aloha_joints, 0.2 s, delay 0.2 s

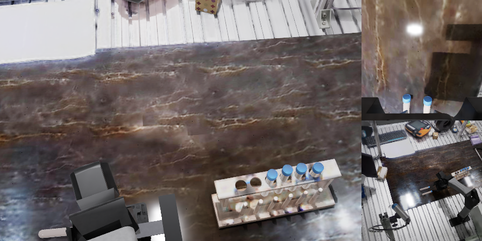R joints 16 99 73 -53 4 101, 341 130 72, 20 0 -98, -98 -8 -20, 42. Camera 149 6 805, 50 -5 -86, -9 -100 0
[0.277, 1.723, 1.272, -0.922, 0.064, 1.757, 0.57]

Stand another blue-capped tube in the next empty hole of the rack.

[0.293, 1.764, 1.335, -0.954, -0.008, 1.822, 0.57]
